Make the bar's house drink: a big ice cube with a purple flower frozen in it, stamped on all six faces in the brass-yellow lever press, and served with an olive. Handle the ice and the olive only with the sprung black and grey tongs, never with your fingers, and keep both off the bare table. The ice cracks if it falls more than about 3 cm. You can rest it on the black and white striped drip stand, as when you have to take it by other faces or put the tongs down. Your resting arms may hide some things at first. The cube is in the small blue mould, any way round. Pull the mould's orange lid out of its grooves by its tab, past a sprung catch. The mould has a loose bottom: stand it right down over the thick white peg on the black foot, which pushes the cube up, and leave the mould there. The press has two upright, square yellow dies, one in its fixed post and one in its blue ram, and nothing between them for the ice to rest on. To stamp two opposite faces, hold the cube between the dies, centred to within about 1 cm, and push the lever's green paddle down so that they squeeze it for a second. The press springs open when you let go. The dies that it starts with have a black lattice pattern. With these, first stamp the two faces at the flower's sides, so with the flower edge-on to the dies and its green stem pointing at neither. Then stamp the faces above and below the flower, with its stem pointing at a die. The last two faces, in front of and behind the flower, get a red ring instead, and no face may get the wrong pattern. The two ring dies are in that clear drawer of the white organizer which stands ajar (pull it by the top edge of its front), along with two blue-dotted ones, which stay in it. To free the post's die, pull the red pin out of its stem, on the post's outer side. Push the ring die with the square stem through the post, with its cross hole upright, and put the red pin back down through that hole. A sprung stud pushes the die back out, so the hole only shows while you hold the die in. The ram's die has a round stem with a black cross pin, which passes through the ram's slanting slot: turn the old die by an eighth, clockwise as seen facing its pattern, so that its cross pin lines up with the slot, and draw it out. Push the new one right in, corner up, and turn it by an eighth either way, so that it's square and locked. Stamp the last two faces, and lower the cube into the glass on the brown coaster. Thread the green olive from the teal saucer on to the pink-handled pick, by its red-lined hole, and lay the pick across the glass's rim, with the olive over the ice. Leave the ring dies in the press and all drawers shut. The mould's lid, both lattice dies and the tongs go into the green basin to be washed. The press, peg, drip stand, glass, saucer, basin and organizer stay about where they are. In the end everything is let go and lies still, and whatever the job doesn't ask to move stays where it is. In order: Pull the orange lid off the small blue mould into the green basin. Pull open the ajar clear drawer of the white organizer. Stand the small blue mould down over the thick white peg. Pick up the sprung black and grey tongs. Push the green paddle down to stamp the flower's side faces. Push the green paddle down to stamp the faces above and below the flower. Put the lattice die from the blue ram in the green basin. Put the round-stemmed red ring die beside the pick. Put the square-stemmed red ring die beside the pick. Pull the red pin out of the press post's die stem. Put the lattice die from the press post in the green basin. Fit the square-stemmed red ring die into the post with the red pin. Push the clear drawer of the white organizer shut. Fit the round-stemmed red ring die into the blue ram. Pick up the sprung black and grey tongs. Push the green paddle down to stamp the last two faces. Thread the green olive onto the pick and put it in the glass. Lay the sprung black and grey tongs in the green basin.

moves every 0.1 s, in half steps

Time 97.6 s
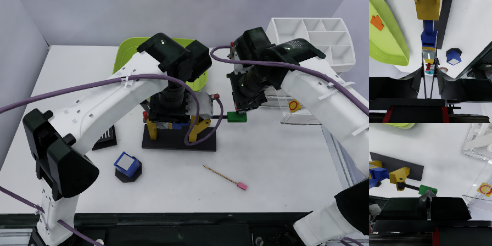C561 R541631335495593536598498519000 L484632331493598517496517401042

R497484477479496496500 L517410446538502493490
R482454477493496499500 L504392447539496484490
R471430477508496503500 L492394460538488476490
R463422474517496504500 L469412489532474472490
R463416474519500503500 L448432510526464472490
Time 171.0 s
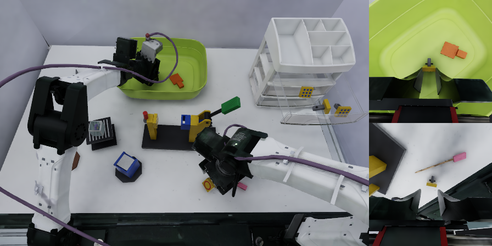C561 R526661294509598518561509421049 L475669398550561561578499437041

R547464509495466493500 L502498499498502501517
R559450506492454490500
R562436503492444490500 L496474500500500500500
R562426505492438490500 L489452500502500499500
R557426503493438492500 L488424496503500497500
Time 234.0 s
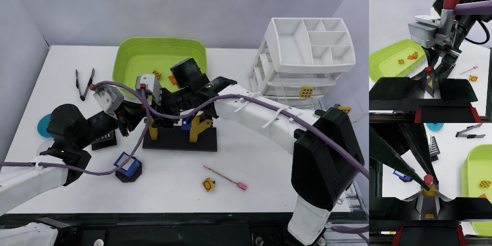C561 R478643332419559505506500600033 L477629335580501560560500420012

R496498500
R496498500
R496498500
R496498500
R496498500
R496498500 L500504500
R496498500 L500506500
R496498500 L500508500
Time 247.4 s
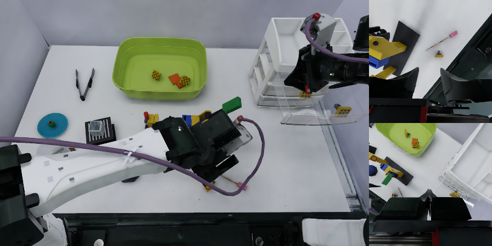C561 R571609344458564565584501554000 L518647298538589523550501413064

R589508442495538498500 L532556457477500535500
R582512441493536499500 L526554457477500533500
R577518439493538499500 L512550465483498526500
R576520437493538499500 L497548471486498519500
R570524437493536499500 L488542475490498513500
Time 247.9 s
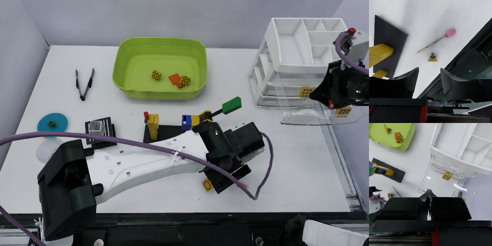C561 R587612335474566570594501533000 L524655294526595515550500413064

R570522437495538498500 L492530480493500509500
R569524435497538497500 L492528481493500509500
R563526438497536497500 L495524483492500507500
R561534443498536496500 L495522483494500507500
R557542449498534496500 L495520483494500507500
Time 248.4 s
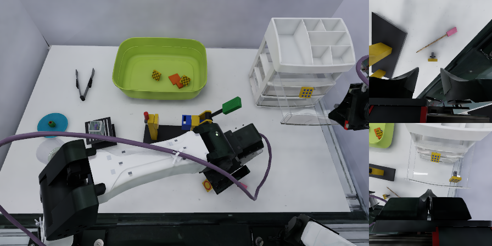C561 R599619323490569572599502512000 L523657294525596515550500413064

R546540460500528496500 L495520483494500507500
R529550482500520496500 L496518484494500507500
R515558505504510494500 L495514487496500506500
R509550527505506496500 L493508492
R508534542505506496500 L494500496
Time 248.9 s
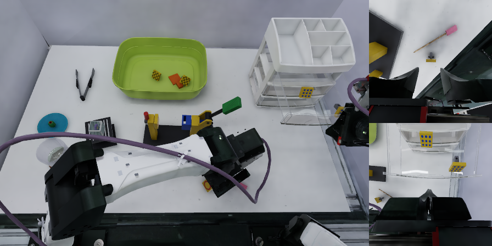C561 R603631320495570571600503503000 L523659292522597513550500413064

R508504562510504494500 L495498498
R508498568511506495500 L496498500
R507496577518506497500
R510490589527508498500
R510486599535506497500
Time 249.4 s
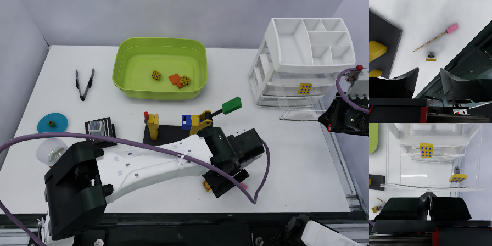C561 R603633332495566575600503504000 L523659292522597513550500413064

R509486607542506496500
R508486609542506496500
R507482614544506497500
R508476609544506497500
R509472598542506496500
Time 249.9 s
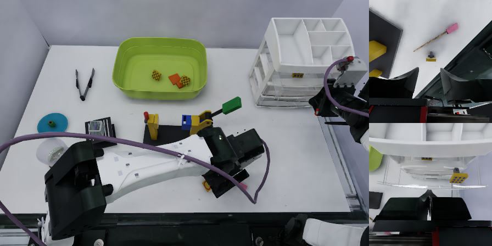C561 R602635349495551586600503504000 L523659292521597513550500413064

R510470582537506496500
R510470556529506497500
R508470546523506497500
R506474541518506497500
R503478535514506497500
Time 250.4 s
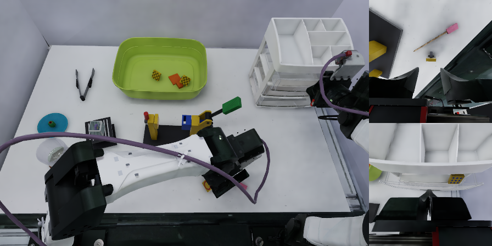C561 R603634358496541591600502503000 L523659292521597513550500413064

R503480535512504497500
R505476533510504498500
R507472534509504496500
R506468532509504496500
R507464534511504495500
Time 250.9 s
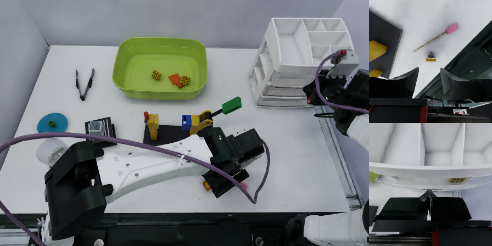C561 R602636361495541591600503504000 L523659292521597513550500413064

R507464534511504495500
R507464534511504495500
R508464529511506495500
R507464523511506495500
R508464519511506495500
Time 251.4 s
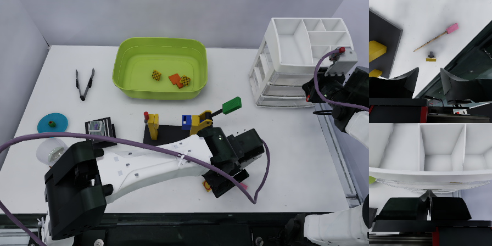C561 R602636363496541591600503503000 L523659292521597513550500413064

R508464519511504495500
R508464519511504495500
R507466517511504495500
R505474513507502497500
R503484507
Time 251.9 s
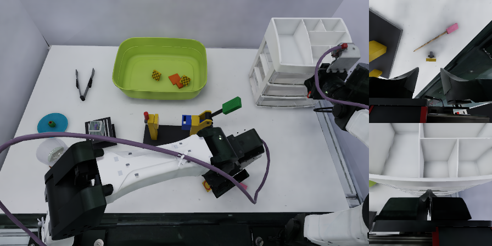C561 R603633365498538593600501502000 L523659292521597513550500413064

R502490504
R502490504
R501494502
R499496503
hold
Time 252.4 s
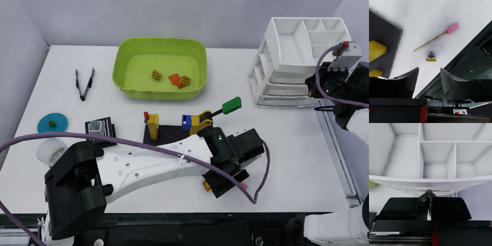C561 R603632365498537593600501501000 L523659292521597513550500413064

hold
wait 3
R502496478 L503506497498502501500
R506490457500502500500 L504516494497504503500
R508468439496502500500 L504524494
R503454428492502501500 L504532494
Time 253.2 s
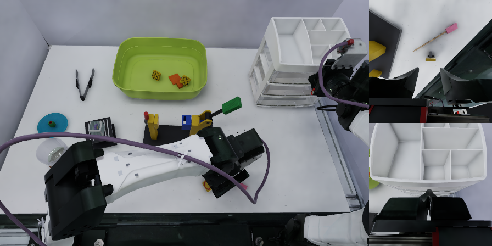C561 R604626364500534594600500500000 L523659292522597512550500413064

R502466424484500502500 L502536495
R497484434478498505500 L502542495
R496498443476498503500 L506542498
R494508448474498506500 L508542499
R494516453476498505500 L510536498
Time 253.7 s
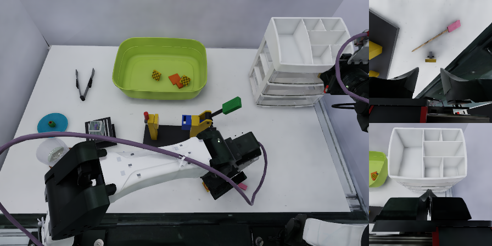C561 R604617357501537593600499500000 L522663291521597512550500413064

R495518461480498504500 L510540498
R497522467484498504500 L507542497
R496524469486498503500 L507546497
R498522473488498503500 L507544495
R498520473490498502500 L507546497
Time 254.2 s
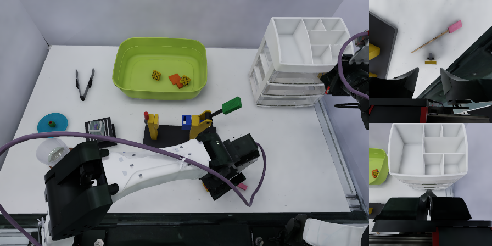C561 R604617355500541591600500500000 L522665291522597512550499413064

R497516477492498501500 L507548497
R497514482494498502500 L505552496
R495516489494498502500 L505546496
R498520494 L505540496
R498520496 L507534497
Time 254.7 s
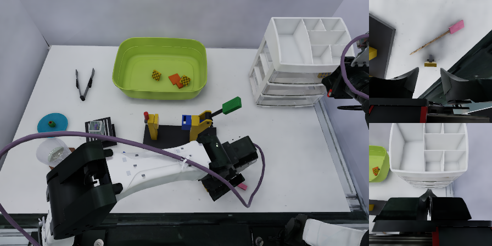C561 R604617353499542591600500501000 L522667291522597512550499413064

R499516498 L505532496
R500514500 L505532496
R501508502 L502532495498504505500
R501504502 L502530495
R501504502 L501518497
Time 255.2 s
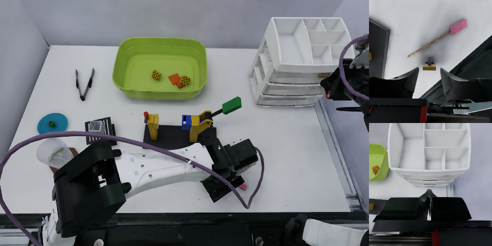C561 R604619353499543590600501501000 L522671291520597511549500413064

L502506499
L503496501
L501496502
L501496502
hold
hold
L501496502
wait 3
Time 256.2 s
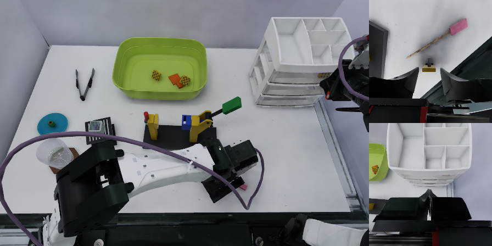C561 R604619353499544590600501501000 L523672291520597511548500412064

R501496502
R501496502
R501496502
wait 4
L500496500500498500460
L500496500500498500460
L500498500500498500460
L500496500500498500468
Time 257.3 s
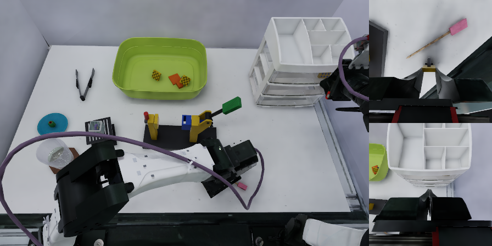C561 R604619353499543590600501501000 L523672291520597511548500412034

L500496500500498500468
L500498500500500500468
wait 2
L503482501
L504466500
L504448505501498497490
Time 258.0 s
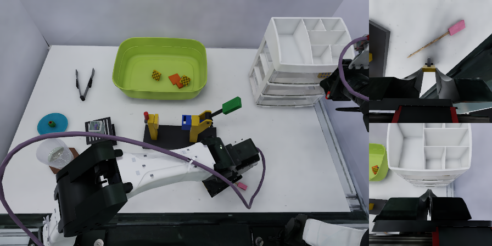C561 R604619353499543590600501501000 L523669291520597511548500412034

L501438508
L492418512502498499490
L489394511506502498490
L473388528517512493490
L455394544529520491490
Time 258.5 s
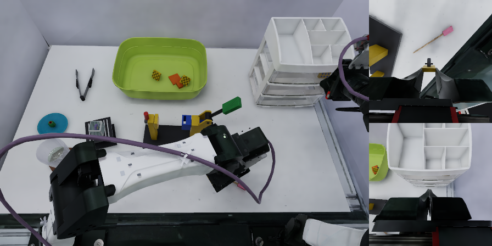C561 R604619353499543590600501501000 L525655292524596513546500411034

L437410558537528489490
L429428570542530492490
L436442576546534490490
L448444579549534489490
L455444581550536486490
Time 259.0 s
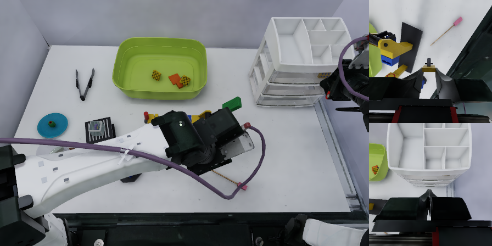C561 R604619353499543590600501501000 L512641301534591526531515406033

L459440581552536483490
L460442583553538483490
L460444583553538483490
L463452580553538483490
L469456577553540481490
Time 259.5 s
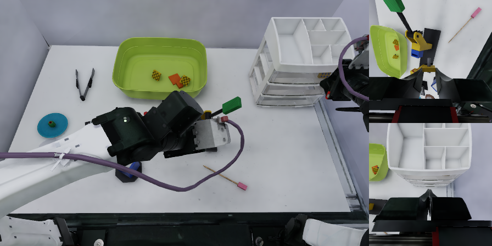C561 R604619353499543590600501501000 L500631313547579540515538409033

L472466574552542479490
L475472573552542479490
L477494572552544479490
L481512570554544478490
L492530559546540479490
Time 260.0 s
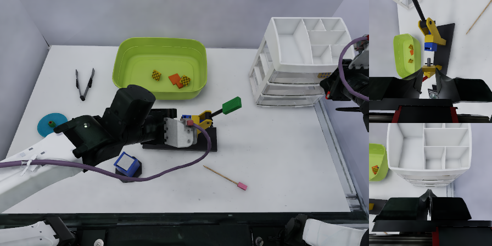C561 R604619353499543590600501501000 L490634324560565546502557418033

L507532549540534482490
L520514539536528481490
L528510532529522482490
L524516527521516487490
L520524522513510490490
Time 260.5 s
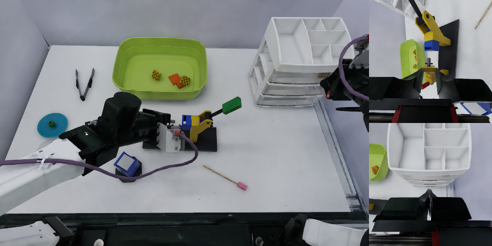C561 R604619353499543590600501501000 L490639329569556546496567426033

L516524519510506494490
L510522515509504494490
L510522513509504494490
L511522511507504495490
L514524507507504495490
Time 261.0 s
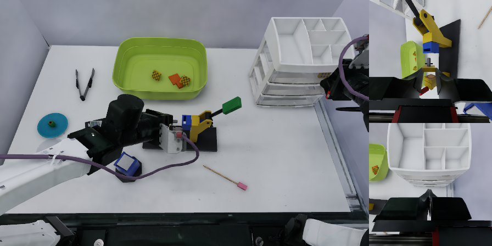C561 R604619353499543590600501501000 L492642331570554546496568427033

L513522506505504496490
L510518504505504496490
L508514503505504496490
L507512501505504496490
L506512500505504496490
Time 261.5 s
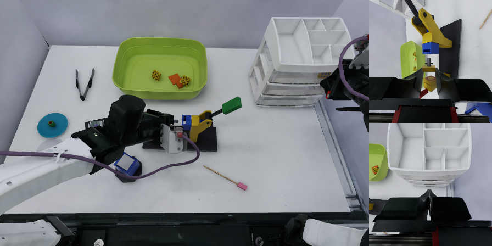C561 R604619353499543590600501501000 L492643332571553547496569428033

L508512499503504497490
L506514500503504497490
L506510500
L505504502
L505494502
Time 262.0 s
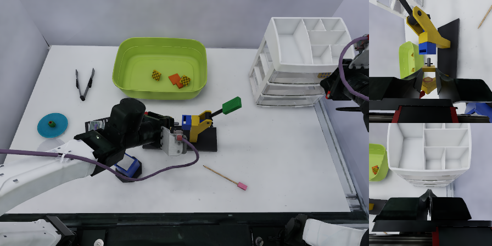C561 R604619353499543590600501501000 L493645331572553546495569428033

L505492502
L501496502
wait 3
L500502500499498503490
L504502498500496504490
L504504498500494504490
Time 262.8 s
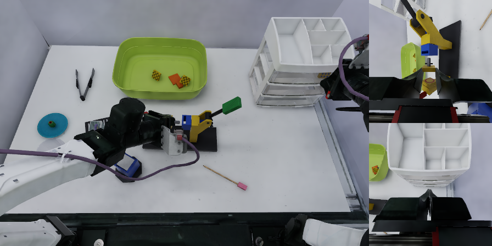C561 R604619353499543590600501501000 L494644332573551546496570429033

L504504500500492506490
L503504503500492506490
L502502506500490506490
L503500507500490504490
L503498507500490504490
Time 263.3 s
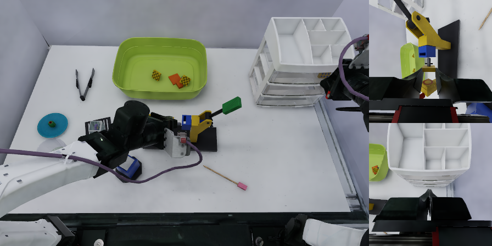C561 R604619353499543590600501501000 L495646331571553547494571429033

L505494507499492503490
L506492509500492500490
L507490508500492500490
L508488510500492500490
L510488509500494500490
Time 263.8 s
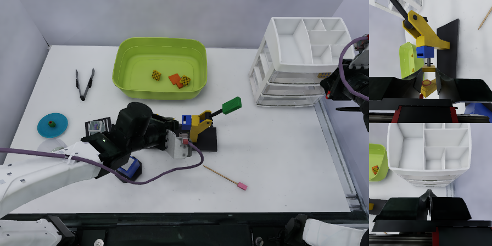C561 R604619353499543590600501501000 L495647330569554548494570429034

L513486510499494498490
L515484509
L516484508
L515484509
L515484509
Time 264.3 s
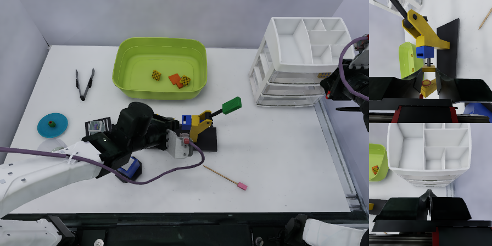C561 R604619353499543590600501501000 L495647331569554548495570429034

L515484509
L515484509
L515484509
L515484509
L515484509
L515484509
L508484510
L503484512
L498484512
L498484512
L495484509
L489484509
L489484509
L490484508
L493484505
L495484504
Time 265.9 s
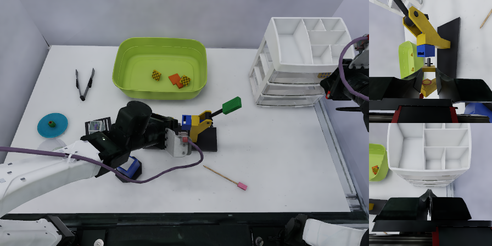C561 R604619353499543590600501501000 L494647331569554548495570428034

L495484504
L495486504
L499490503
L501494502
L501496502
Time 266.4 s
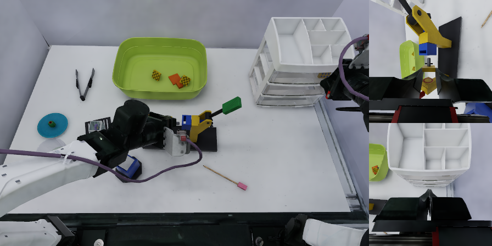C561 R604619353499543590600501501000 L493646331569554549496570428034

L503494503
L503494503
L503494503
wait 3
L504498498
L507498497
L510498498
L510498498
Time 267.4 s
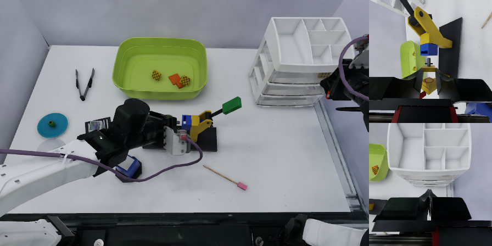C561 R604619353499543590600501501000 L494645332569553549496570429034

L508498499
L508502499
L509504496
L509504496
L509506496
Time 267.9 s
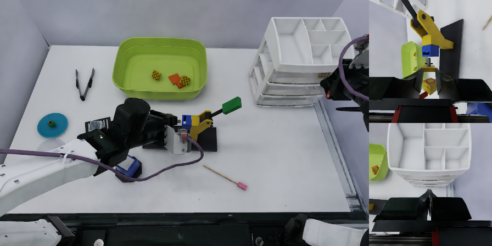C561 R604619353499543590600501501000 L494644332569553549496571429034

L509508496
L509510496
L509510496
L508510499
L508512499
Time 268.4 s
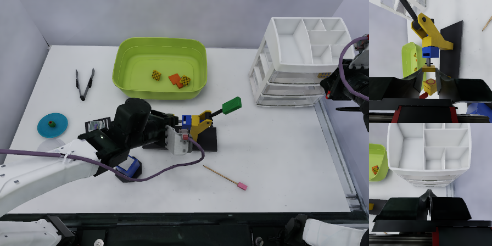C561 R604619353499543590600501501000 L495643332570552549496571430034

L508512499
L510514498
L512514497
L512514497
L514514497
